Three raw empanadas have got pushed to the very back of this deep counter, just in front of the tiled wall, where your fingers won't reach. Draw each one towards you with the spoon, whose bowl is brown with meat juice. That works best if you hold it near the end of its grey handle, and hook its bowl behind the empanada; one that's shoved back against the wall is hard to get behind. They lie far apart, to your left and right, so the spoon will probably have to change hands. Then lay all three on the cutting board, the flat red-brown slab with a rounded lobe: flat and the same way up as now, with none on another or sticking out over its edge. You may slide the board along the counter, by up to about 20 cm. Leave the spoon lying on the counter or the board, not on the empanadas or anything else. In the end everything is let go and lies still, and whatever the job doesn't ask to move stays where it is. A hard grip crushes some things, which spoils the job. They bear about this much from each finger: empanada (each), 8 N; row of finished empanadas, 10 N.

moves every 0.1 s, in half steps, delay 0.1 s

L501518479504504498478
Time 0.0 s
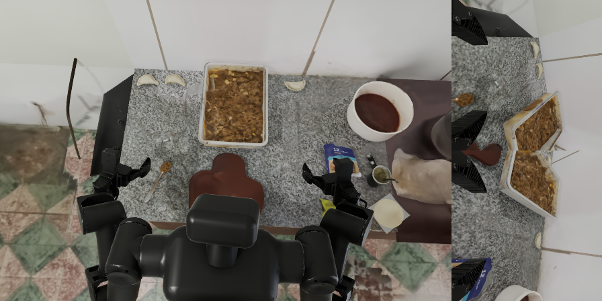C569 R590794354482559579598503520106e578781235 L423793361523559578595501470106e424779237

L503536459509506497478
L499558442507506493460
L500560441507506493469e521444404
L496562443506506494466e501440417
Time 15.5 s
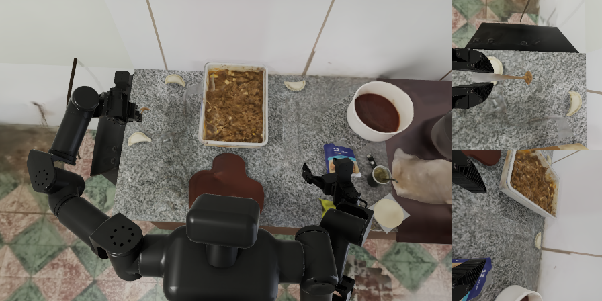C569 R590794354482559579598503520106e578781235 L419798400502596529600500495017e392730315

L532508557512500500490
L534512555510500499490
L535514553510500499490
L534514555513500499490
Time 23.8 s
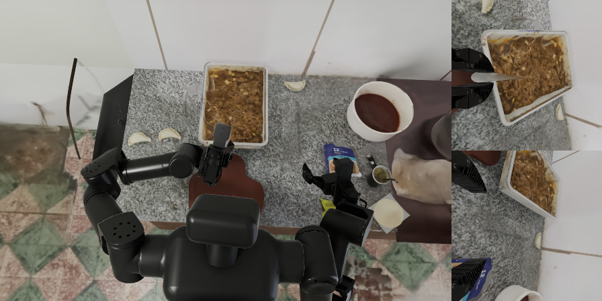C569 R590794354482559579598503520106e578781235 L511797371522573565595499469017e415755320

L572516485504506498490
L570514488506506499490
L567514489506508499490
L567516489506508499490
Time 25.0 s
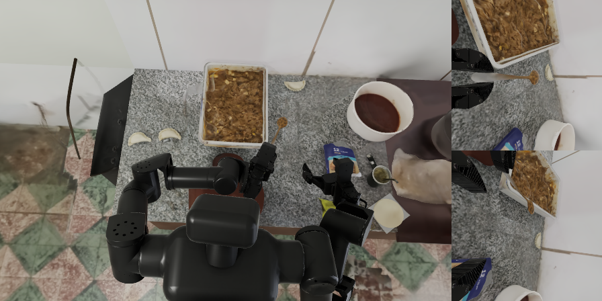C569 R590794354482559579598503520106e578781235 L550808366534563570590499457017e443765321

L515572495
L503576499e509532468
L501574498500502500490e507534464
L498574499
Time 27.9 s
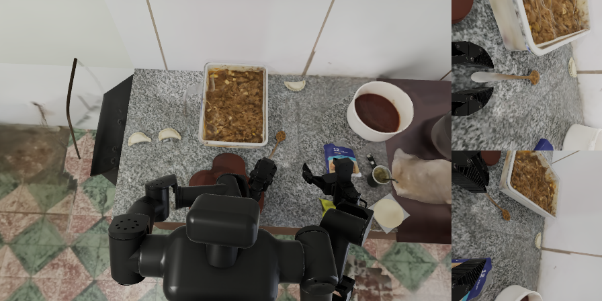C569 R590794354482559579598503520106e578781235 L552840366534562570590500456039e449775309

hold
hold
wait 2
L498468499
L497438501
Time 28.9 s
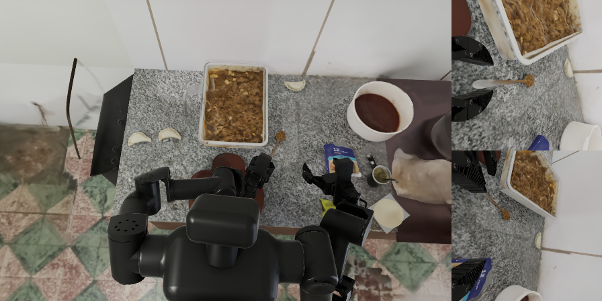C569 R590794354482559579598503520106e578781235 L544828365535567565587503451045e439770315

L442458505496514509509e441476514
L443460504496514509507e444476509
L443462504495512508509
L441464507493514510506
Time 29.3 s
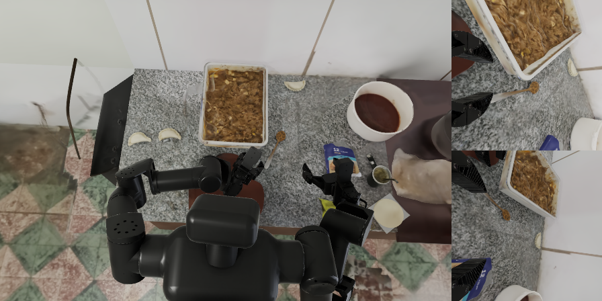C569 R590794354482559579598503520106e578781235 L532821364536573559581507442055e427764318

L439466513493516510507
L437468516495516511505
L435474515495514511505
L437478516495516511500e459464504
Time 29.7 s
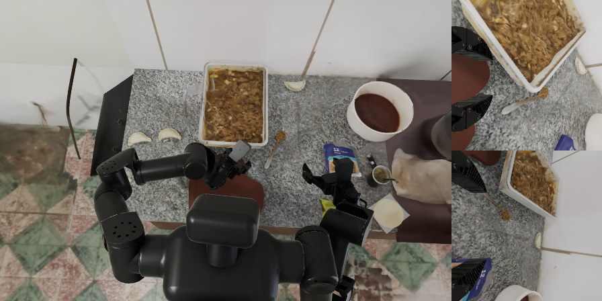C569 R590794354482559579598503520106e578781235 L518817365536579550573510432062e417755321

L435482520494516513500e462466504
L435482523492514512500
L434486524495516511500
L432488528494516513500
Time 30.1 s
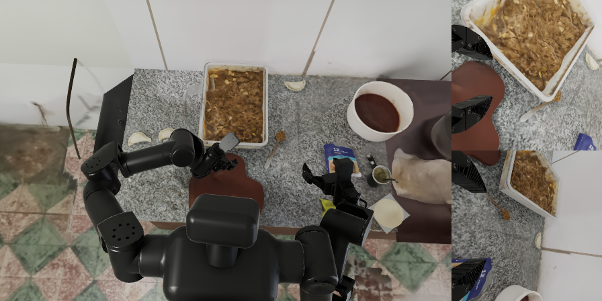C569 R590794354482559579598503520106e578781235 L504815368534586539561511422063e409746323

L432492528494516513500
L433494530496514514500
L430498527495514516500
L435500527494516513500
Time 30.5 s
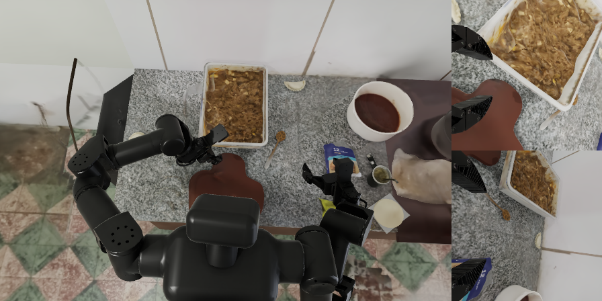C569 R590794354482559579598503520106e578781235 L492814372530590531551512415063e405739324

L433502530494516513500
L433504530493516515500
L434506531493516515500
L434508531493514515500
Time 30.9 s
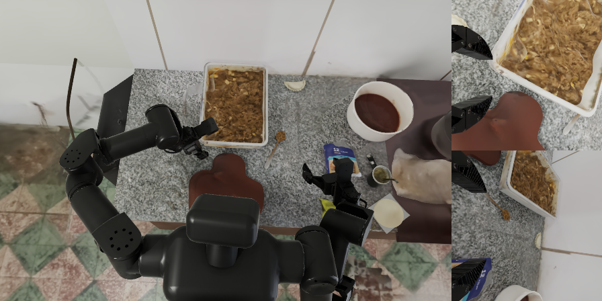C569 R590794354482559579598503520106e578781235 L477816378524595521537511408063e403731325

L436512533493514515500
L438514536494514513500
L438518536494514513500
L441520536493516515500
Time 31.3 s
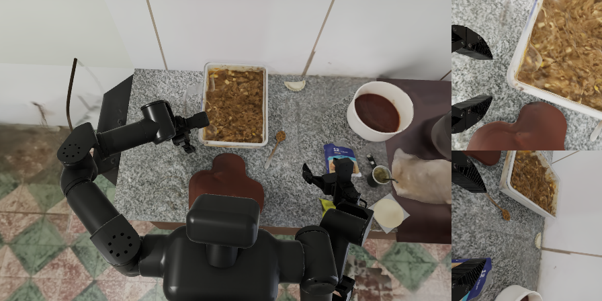C569 R590794354482559579598503520106e578781235 L467819384519597514527509404063e403725327

L445524538494516513500
L445524541494514513500e515498510
L442528539494512513500e517506511
L450530537492512512500
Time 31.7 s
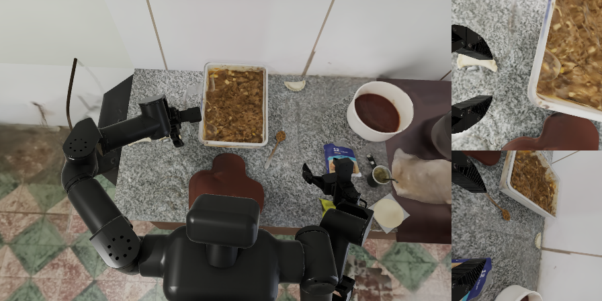C569 R590794354482559579598503520106e578781235 L455825392510599507514505401063e406723329

L468520520495508508500
L473512523498506506500
L472514525497508508500
L465516525497508508500
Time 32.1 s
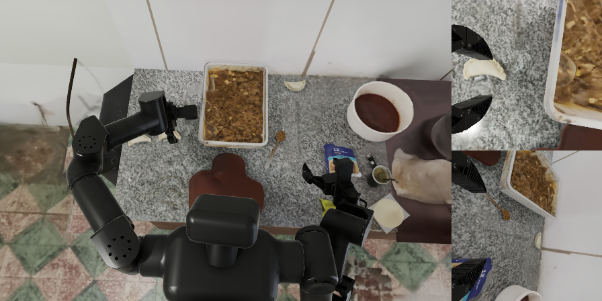C569 R590794354482559579598503520106e578781235 L449828396506600504509503400063e409724331

L481508514498506503500
L482506512498504503500
L485508512498504503500
L484510511498504503500
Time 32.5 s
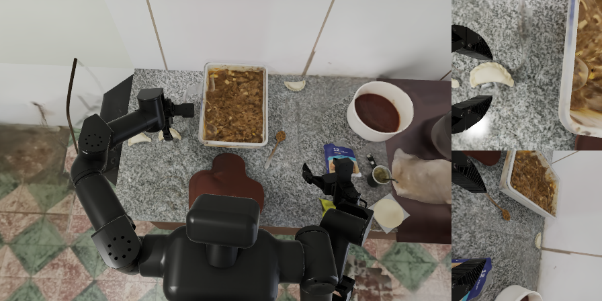C569 R590794354482559579598503520106e578781235 L445830400504600502505502400063e411725332

L486510507498504503500
L490506508
L491506506498502503500
L491506506
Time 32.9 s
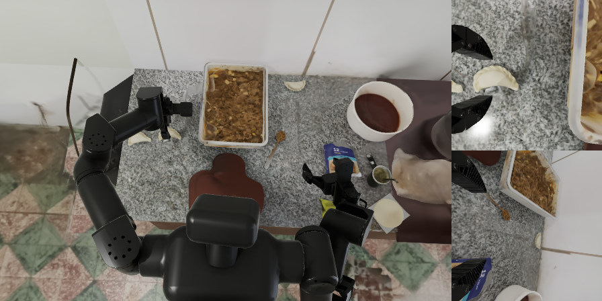C569 R590794354482559579598503520106e578781235 L443831401501600501503501400063e413726333

L491506506498502503500
L491504503
L496504502
hold
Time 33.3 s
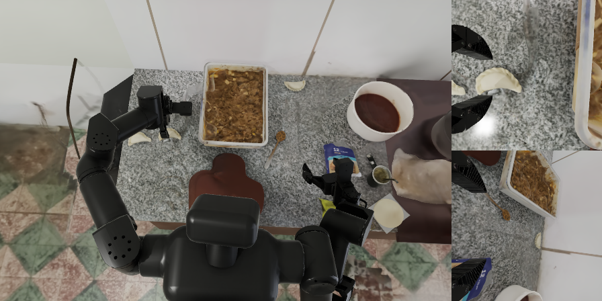C569 R590794354482559579598503520106e578781235 L442832402500600500502500400063e415726333

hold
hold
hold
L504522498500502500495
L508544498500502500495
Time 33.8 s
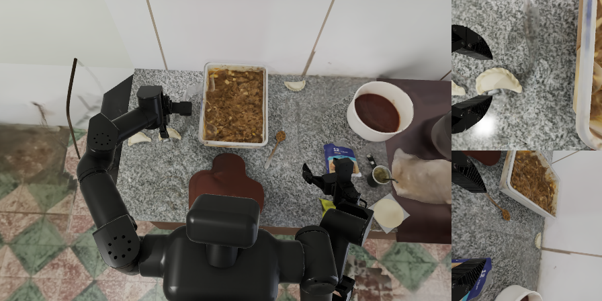C569 R590794354482559579598503520106e578781235 L442835402500600500501500400061e416728333

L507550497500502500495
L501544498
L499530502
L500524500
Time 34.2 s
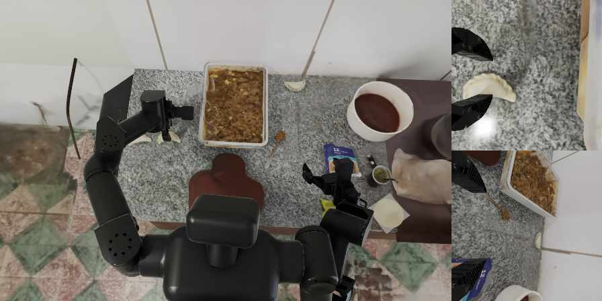C569 R590794354482559579598503520106e578781235 L443840402501600500501500400061e419732334

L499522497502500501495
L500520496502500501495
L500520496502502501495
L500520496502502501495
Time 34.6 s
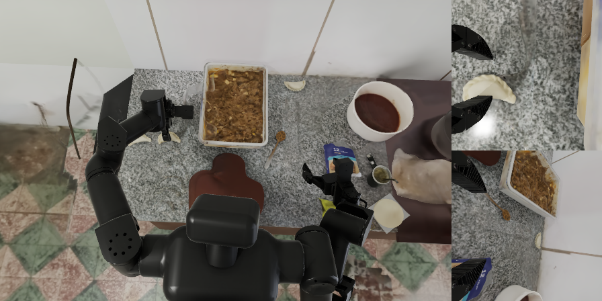C569 R590794354482559579598503520106e578781235 L443841403500600500502500400064e420732334

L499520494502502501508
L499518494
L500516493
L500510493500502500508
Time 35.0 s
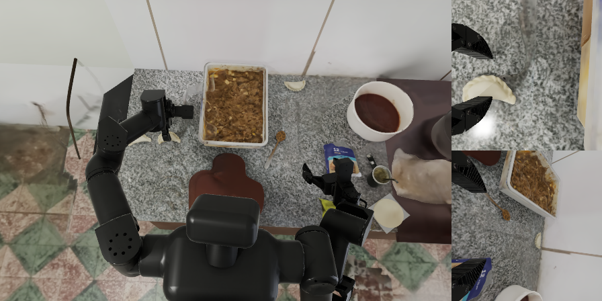C569 R590794354482559579598503520106e578781235 L443841403500600500502500400066e419732334

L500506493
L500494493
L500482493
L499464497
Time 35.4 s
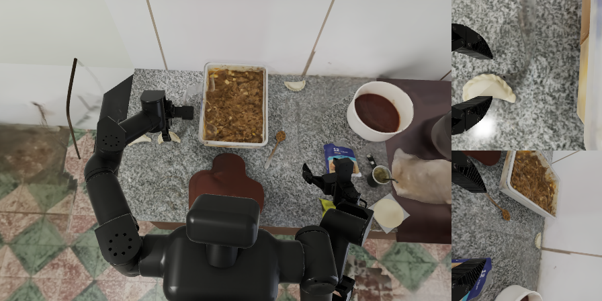C569 R590794354482559579598503520106e578781235 L443840401500600500501500400064e418731334

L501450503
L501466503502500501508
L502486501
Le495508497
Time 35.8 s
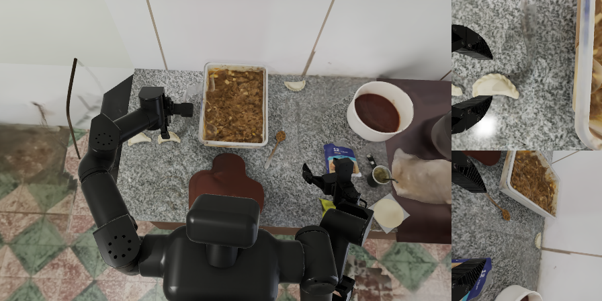C569 R590794354482559579598503520106e578781235 L443834401500600500501500400063e416727333

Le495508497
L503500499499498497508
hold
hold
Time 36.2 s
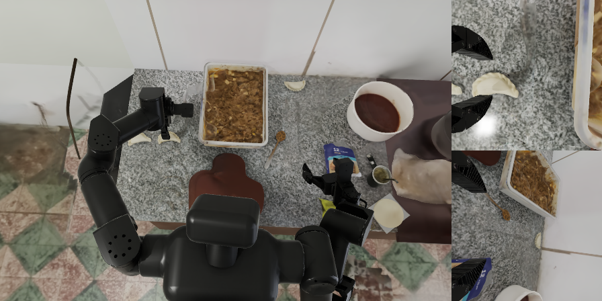C569 R590794354482559579598503520106e578781235 L443834401500600500501500400062e415728333

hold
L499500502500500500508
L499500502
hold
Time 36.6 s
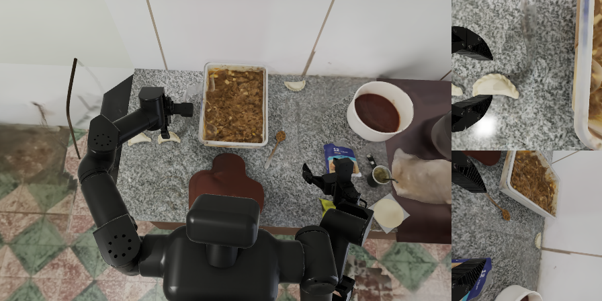C569 R590794354482559579598503520106e578781235 L442833402500600500501500400060e415728333

hold
L501502498500500500508
hold
hold
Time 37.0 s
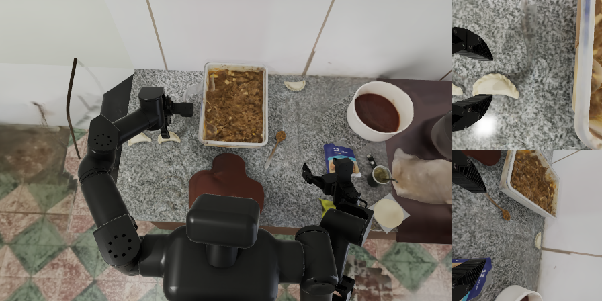C569 R590794354482559579598503520106e578781235 L443834402500600500501500400059e415728333

hold
L500500500500500500508
L500500496500504500514
L502500489500508500508
L500500488500510500505
L499498490501510498500
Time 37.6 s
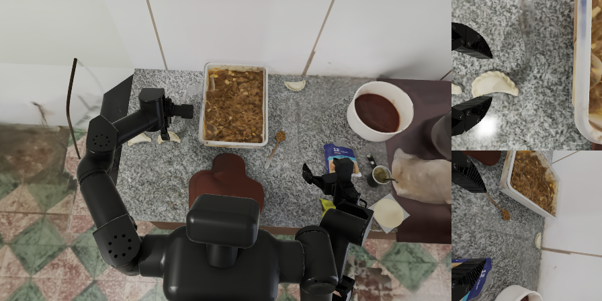C569 R590794354482559579598503520106e578781235 L443834400500600500496500400067e413728332

L499498490501508498500
L498498492
hold
hold
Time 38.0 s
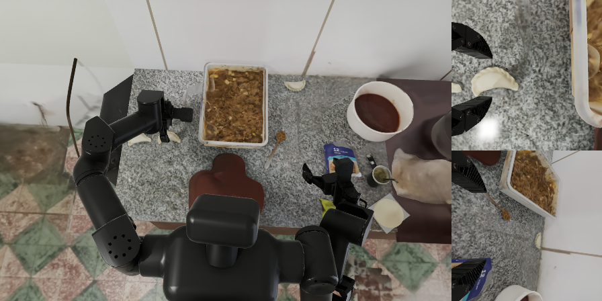C569 R590794354482559579598503520106e578781235 L443834398501600500493500400067e412728332

hold
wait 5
L497520501499492502495
L496538500499482502495
L499544494500488500495
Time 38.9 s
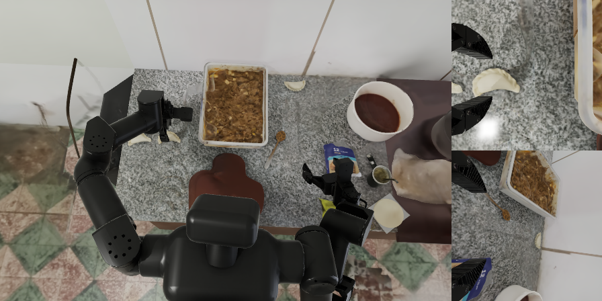C569 R590794354482559579598503520106e578781235 L442838399500600501500500400063e413730332

L500540496500496500495
L501530498498498499495
L504522498
L503510499500500500495
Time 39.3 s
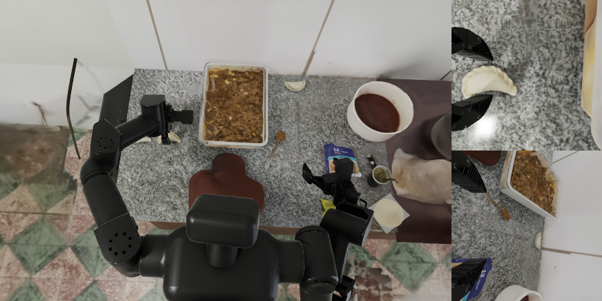C569 R590794354482559579598503520106e578781235 L442843399500600500501500400058e416733332

L504504498500500500495
L503502499498500499495
L503502499498500499495
L501502498500500500495
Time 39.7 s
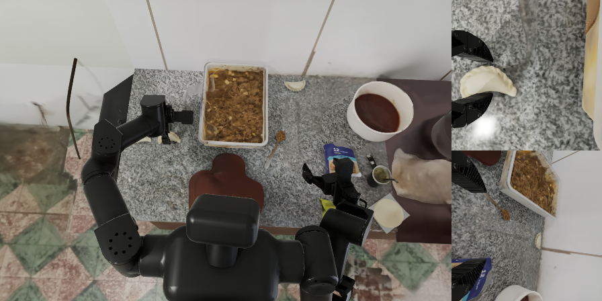C569 R590794354482559579598503520106e578781235 L442843399500600500501500400052e416733332

L502502497500500500495
L502502497498500499495
L500500500500500500495
hold
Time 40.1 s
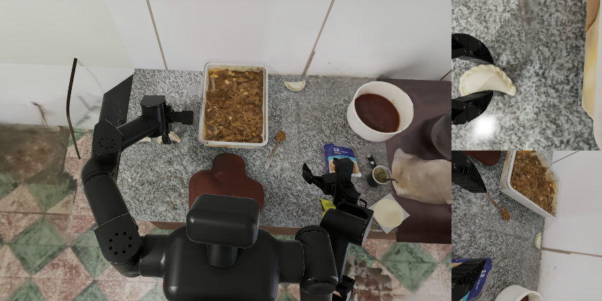C569 R590794354482559579598503520106e578781235 L442843398500600500501500400047e416733332

hold
hold
hold
L503498499
L502496501
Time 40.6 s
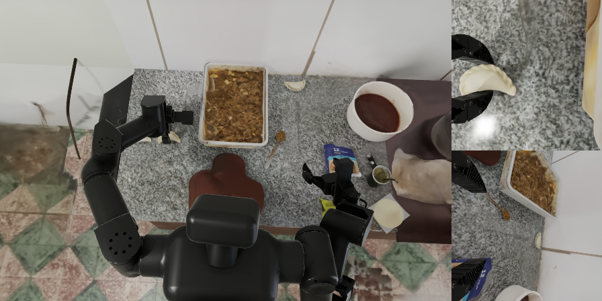C569 R590794354482559579598503520106e578781235 L443843398500600500501500400046e416733332

L499490502
L497486501
L497478501
L497472501
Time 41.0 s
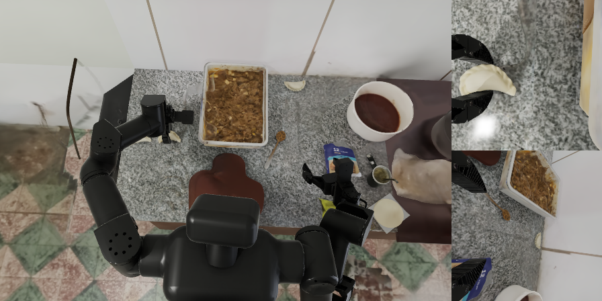C569 R590794354482559579598503520106e578781235 L443840398500600500501500400046e414731332

L497460501
L498452499
L499468502
L499490502e495502497
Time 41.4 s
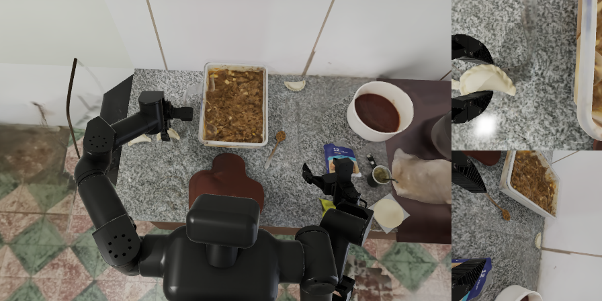C569 R590794354482559579598503520106e578781235 L442833399500600501500501400046e412728332

Le496508495
L499502497
hold
hold
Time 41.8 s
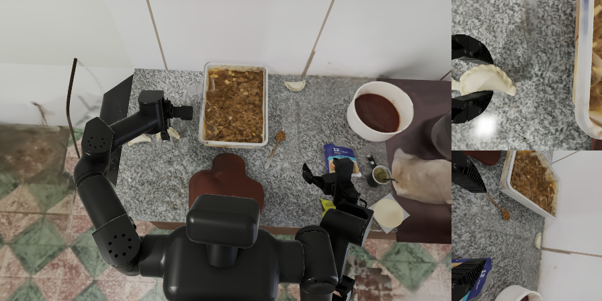C569 R590794354482559579598503520106e578781235 L443833397500600500500500400046e410728330

hold
L507496474498504499500
L516492449500508500500
L523486439500510500500
L527486436500510500500
L523486439501510498500
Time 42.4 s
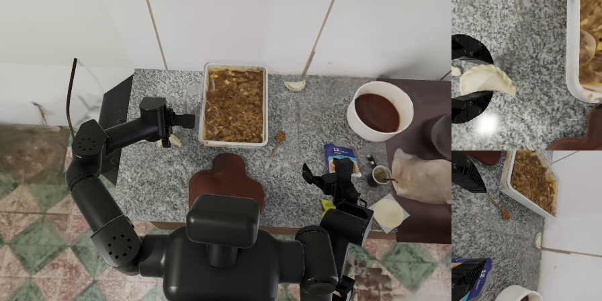C569 R590794354482559579598503520106e578781235 L447831385500600500494500400046e404725328

L524486437501512498500
L523486439500510500500
L526486438500512500500
L527486439500512500500e480506483
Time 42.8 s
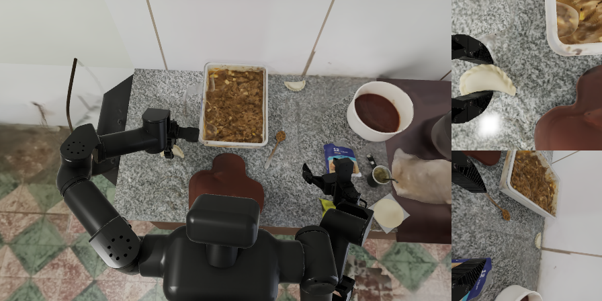C569 R590794354482559579598503520106e578781235 L451829374500600500488500401046e400724325

L529488440500512500500e485510486
L542492439499512497500
L545492446501512498500
L550494452501512498500
